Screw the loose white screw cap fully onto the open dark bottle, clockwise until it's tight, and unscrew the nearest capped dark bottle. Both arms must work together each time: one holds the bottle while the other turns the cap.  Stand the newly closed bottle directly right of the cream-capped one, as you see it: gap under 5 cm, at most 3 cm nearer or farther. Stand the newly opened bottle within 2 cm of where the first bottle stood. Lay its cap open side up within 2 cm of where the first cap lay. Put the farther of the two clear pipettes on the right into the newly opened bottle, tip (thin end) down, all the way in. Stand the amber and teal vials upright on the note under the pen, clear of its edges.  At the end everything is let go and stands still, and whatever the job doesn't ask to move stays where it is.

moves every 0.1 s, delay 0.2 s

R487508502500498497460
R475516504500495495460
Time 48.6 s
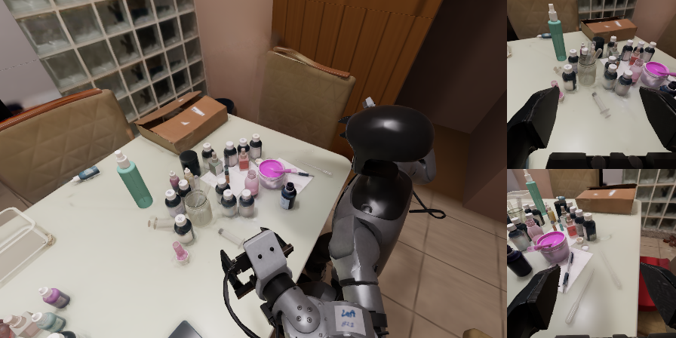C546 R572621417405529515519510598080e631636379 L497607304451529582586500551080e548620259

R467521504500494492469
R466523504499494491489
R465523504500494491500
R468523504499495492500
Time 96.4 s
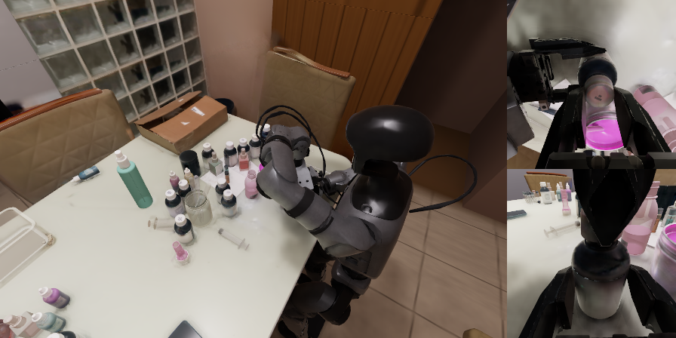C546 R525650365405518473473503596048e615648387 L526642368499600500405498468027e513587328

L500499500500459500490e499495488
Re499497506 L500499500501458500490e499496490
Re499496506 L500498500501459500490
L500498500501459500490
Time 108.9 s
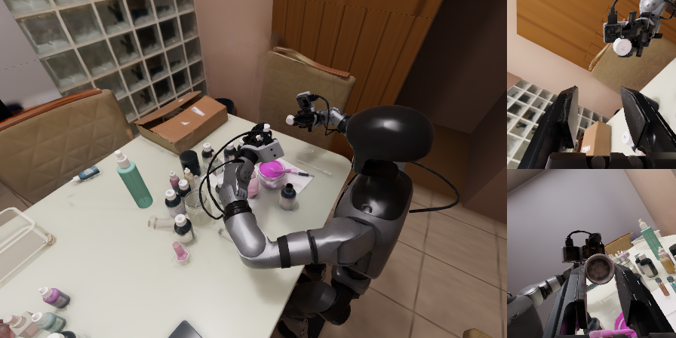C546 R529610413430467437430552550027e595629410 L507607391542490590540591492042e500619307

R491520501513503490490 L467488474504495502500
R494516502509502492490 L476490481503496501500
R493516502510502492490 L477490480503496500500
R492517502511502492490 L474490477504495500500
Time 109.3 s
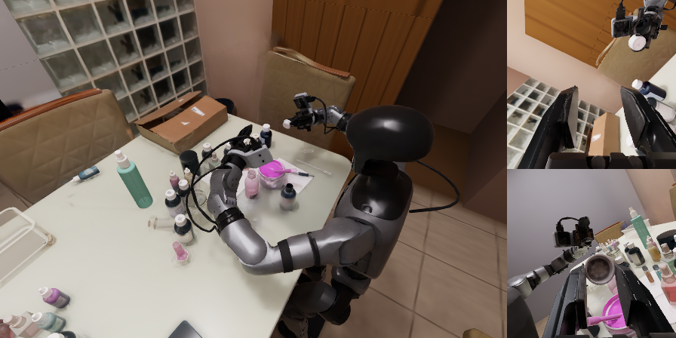C546 R527614413427480435436551557027e595627411 L498605384538488592538592496042e501619303

R492521503513503490490 L467489472505493501500e502505491
R494517503509503492490 L476491479504495501500e501505495
R494517502509502492490 L477489478504494501500
R493517502511502492490 L476488476504494501500
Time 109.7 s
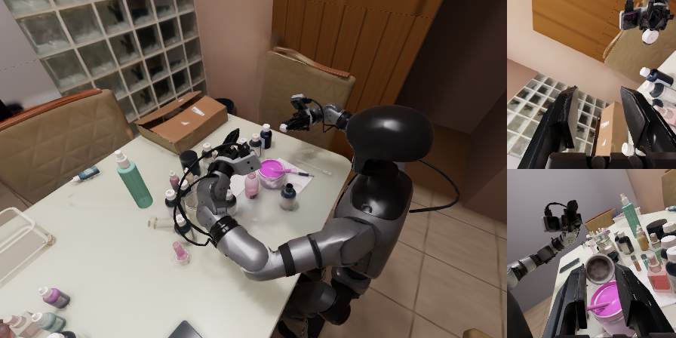C546 R524618413425494435441549564027e594625411 L489603376533485593537593502042e501619301

R491520502513502491490 L469489471505492501500
R494516503510502493490 L476492478504494501500
R492520503512502491490 L487495488503497500500
R491524504516502488490 L496499496
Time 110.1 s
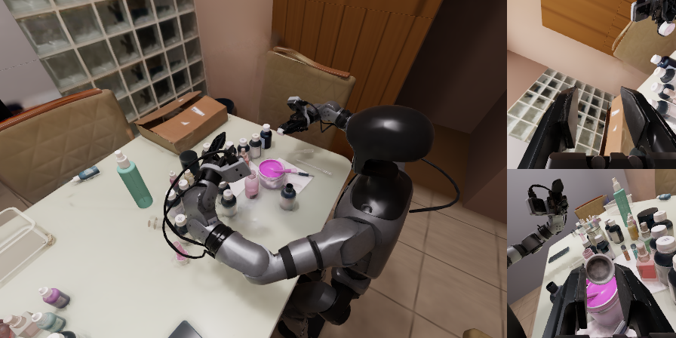C546 R522622412424507435445546570027e592624412 L481599368526482595534594508042e501620300

R488529504520502486490 L498499499
R489532505521502485490
R489534505521502485490
R489534505521502485490
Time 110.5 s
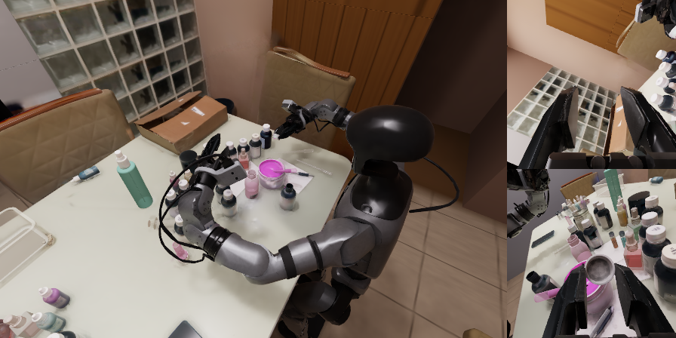C546 R518629412425528440451538578027e590622412 L480599367526481595534594510042e501620300

R489534505521502485490
R489534505521502485490
R489534505521502485490
R489534504521502485490
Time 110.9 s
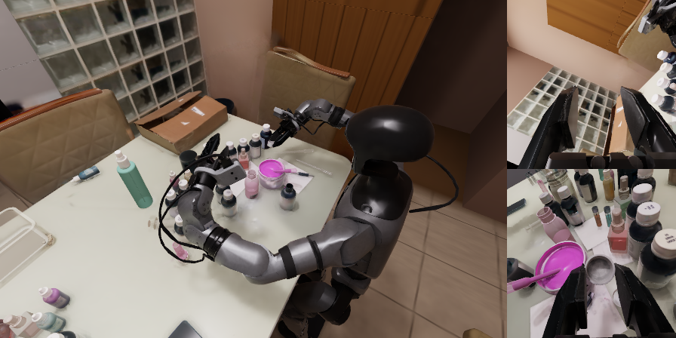C546 R514637412430550449456527586027e586620413 L480598367526480595534593510042e501620300

R490532504520502486490
R492528504518501488490
R493523504515501490490
R496515505510501494490
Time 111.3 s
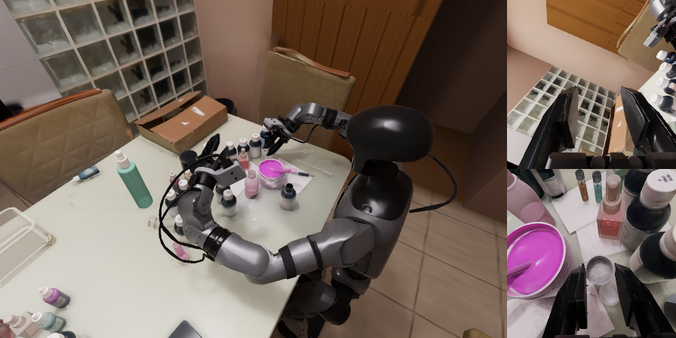C546 R509648411441572464459512591027e581619412 L480599367526481595534593510042e501620300

R497512504507501496490
R497510504505501498490
R496511502504501498490
R496510503504501499490
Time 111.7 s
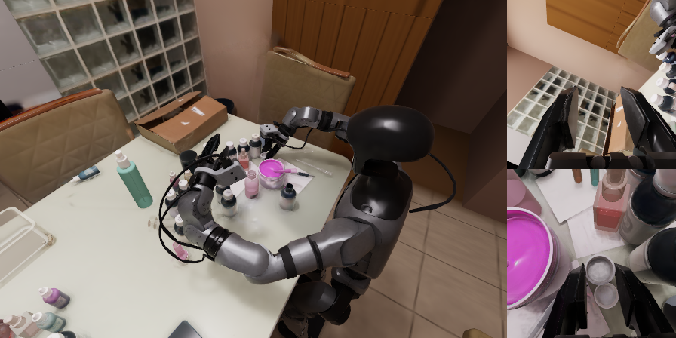C546 R508653411445578469460507591027e578620412 L480599367526481595534593510042e501620300

R496510504504501499490
R497510504503501499490
R497510503503501498490
R498507503503501499490
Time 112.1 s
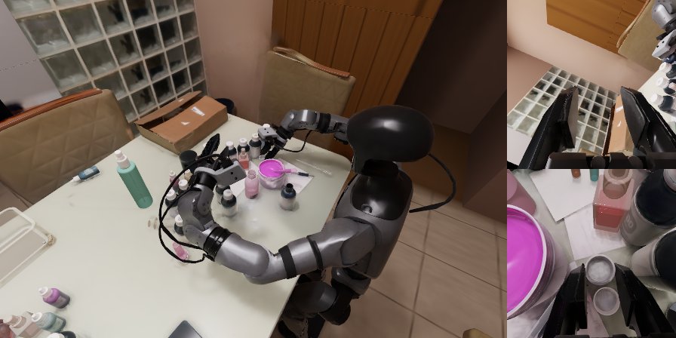C546 R506655411445578471460506591027e577621411 L480599367526481595534593510042e501620300

R499505503
R500503504
R500503504
R500502504
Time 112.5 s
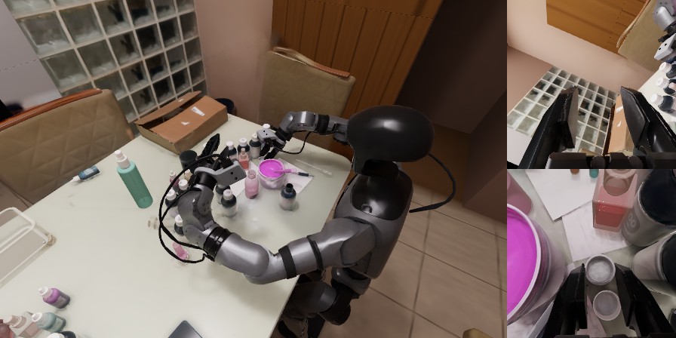C546 R506656410446579472460505591027e576621411 L480599367526481595534593510042e501620300

R500502504
R500502503
R500501502
hold
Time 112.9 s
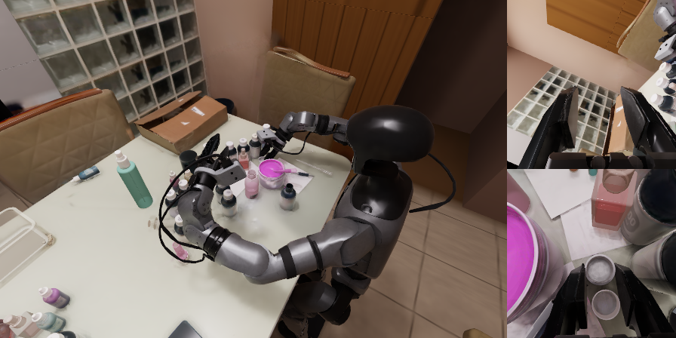C546 R506657411446580473460504592027e576621411 L480599367526481595534593510042e501620300

hold
hold
R498504499
R497507499
R497509499
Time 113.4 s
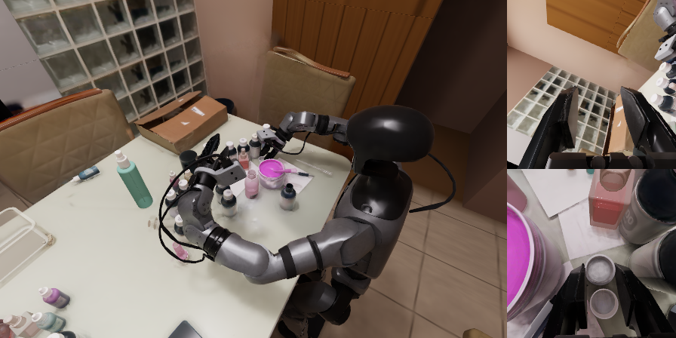C546 R506657411446580473461504592027e576622411 L480599367526481595534593510042e501620300

R498508499
R498508499
R498508498
R498507499
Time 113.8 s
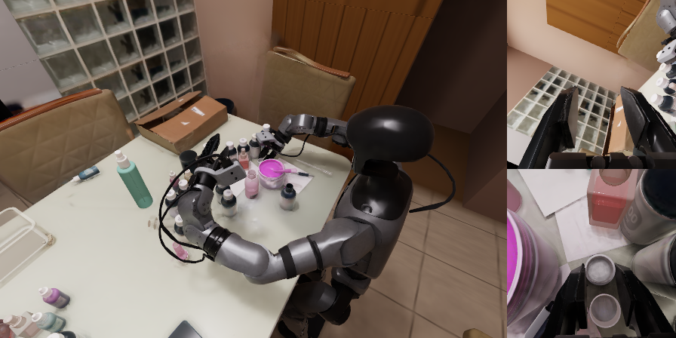C546 R505660411446580473461504592027e575623410 L480599367526481595534593510042e501620300

R499505499
R499503499
R500502499
R501502499
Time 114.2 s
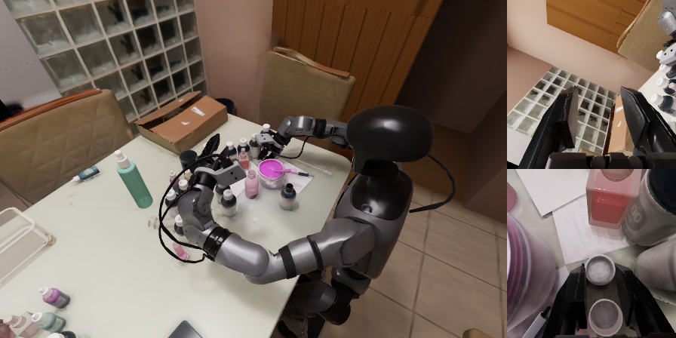C546 R504661411445579474461504592027e575624410 L480599367526481595534593510042e501620300

R501503499
R501502499
R501502499
R501502499
R501502499
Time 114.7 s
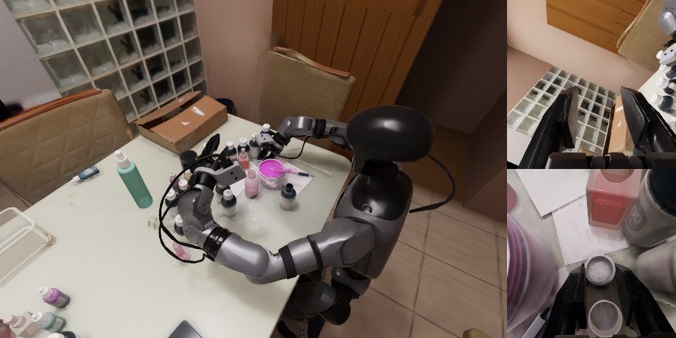C546 R504661411445579474461503592027e575624410 L480599367526481595534593510042e501620300

R501502499
R501502499
R501502500
R501502500
R501502500499500499514
R501501500499500499509
R501501500499500499508
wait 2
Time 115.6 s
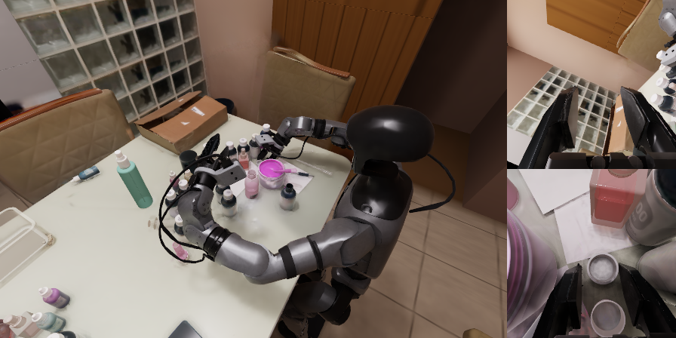C546 R505662410446580472460505592036e574624410 L480599367526481595534593510042e501620300

hold
R503489502
R506479504
R504469502500501501500
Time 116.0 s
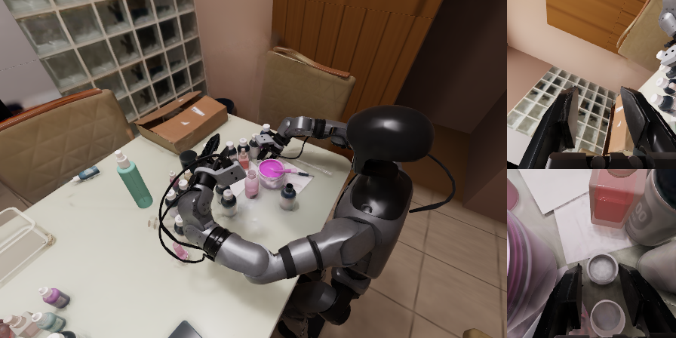C546 R505662411447580473461505592036e575623410 L480599367526481595534593510042e501620300

R497461498500501503500
R491460493499502503500
R490461494498503503500
R486460491498504503500
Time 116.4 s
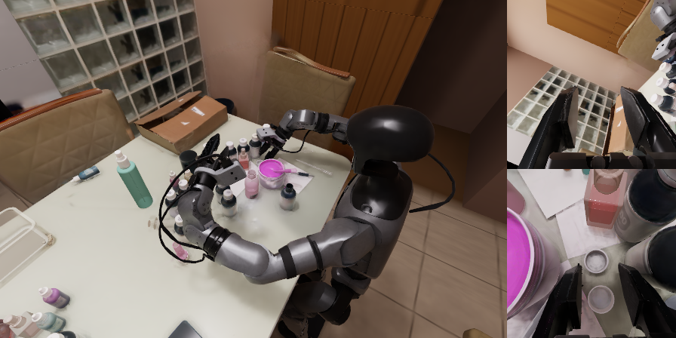C546 R506652412446581476463503593036e574619411 L480599367526481595534593510042e501620300

R484460487498504503500
R476460479498508502500
R471462474498512501500
R467473471498514500500
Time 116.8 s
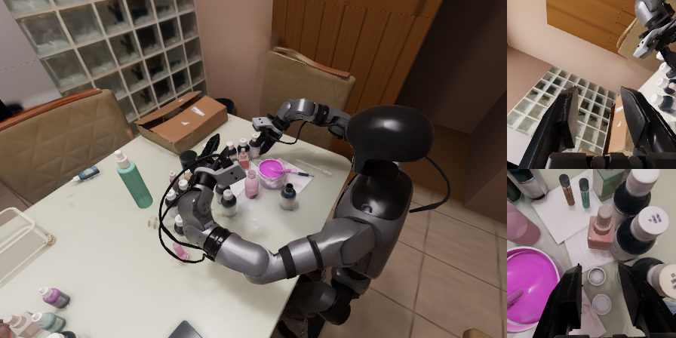C546 R500640409443580480470502595036e568613408 L480599367526481595534593510042e501620300

R470485475498515499500
R478492482498511500500
R479498485499511500500
R478503487501511501500
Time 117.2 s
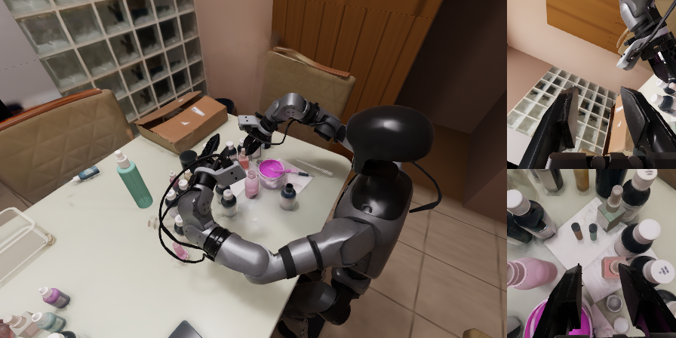C546 R489635398443581487484505599036e556610401 L480599367526481595534593510042e501620300

R478504484501508501500
R483502492502508502500
R485502494502506502500
R486502492501505503500
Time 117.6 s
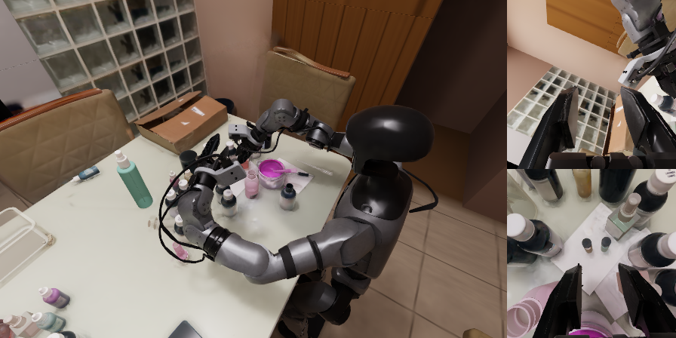C546 R483639394443582493495505600036e549612394 L480599367526481595534593510042e501620300

R488500496502504503500
R489498495502503504500e497497496
R491499497502502502500e498495498
R491497492500500503500
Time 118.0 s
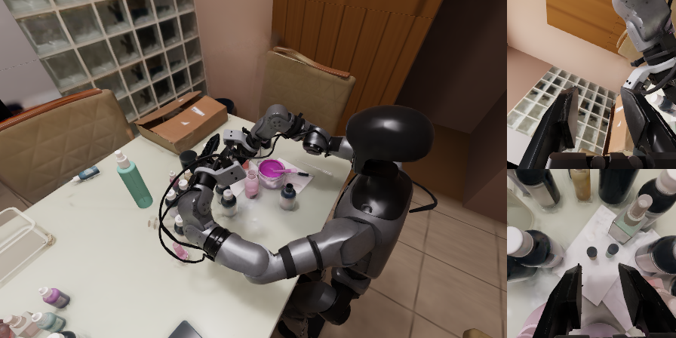C546 R480642392443582497501504600036e546613390 L480599367526481595534593510042e501620300

R490497492500500503500
R490496491500500503500
R491496492
R493492495501500503500
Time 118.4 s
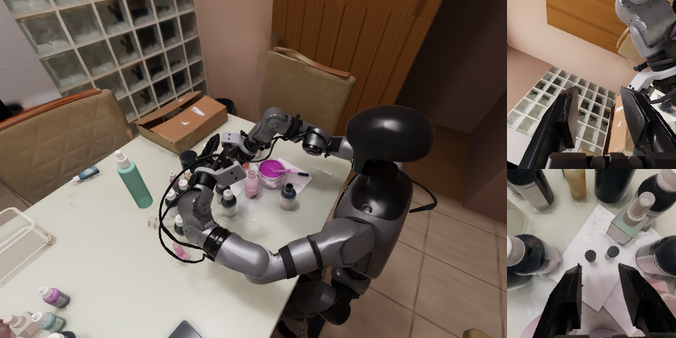C546 R478644391444583499504504600036e546613389 L480599367526481595534593510042e501620300

R494491497501499504500
R494490497501499504500
R495490497501498504500
R496492498501499503500
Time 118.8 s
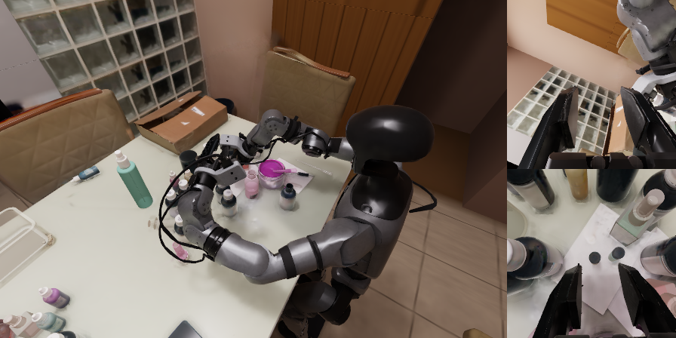C546 R477645390444583500505504600036e545613388 L480599367526481595534593510042e501620300

R496492497501498503500
R497494498
R497494498
R498496498
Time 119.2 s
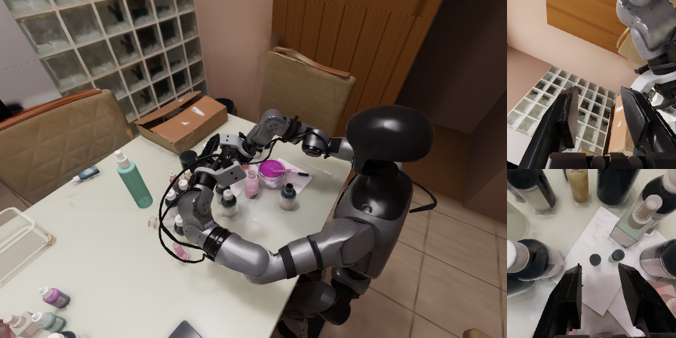C546 R477644390443582500505503600036e545613388 L480599367526481595534593510042e501620300

R499498499
hold
hold
hold
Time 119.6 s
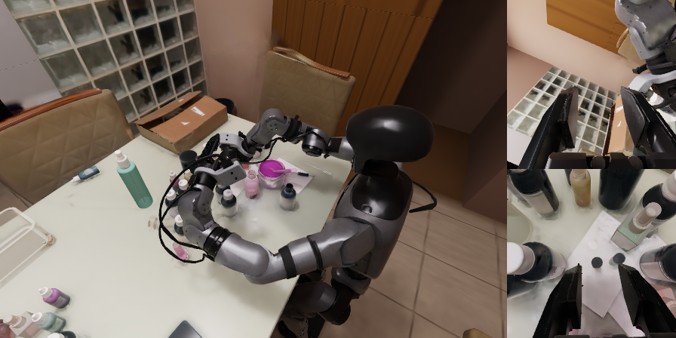C546 R476643390442581500504503600036e545613388 L480599367526481595534593510042e501620300

hold
R498507501500501500489
R497515501500501500489
R497514501500501500493
R499516501
R498515502
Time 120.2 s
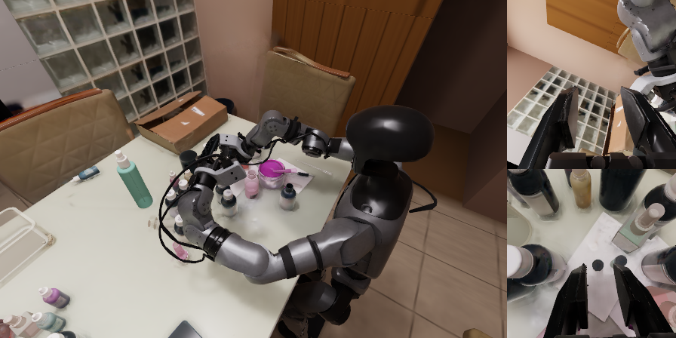C546 R475645389441581499504504600025e545614387 L480599367526481595534593510042e501620300

R498516501
R499511501
R499510502
R499511502
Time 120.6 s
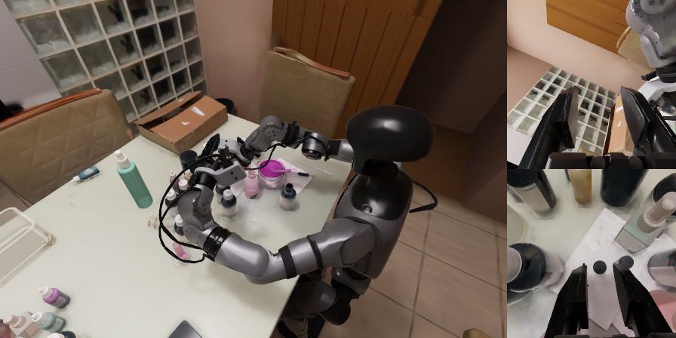C546 R474648389441580499504504600025e545616387 L480599367526481595534593510042e501620300

R499512502
R499512501
R500512501
R500510502
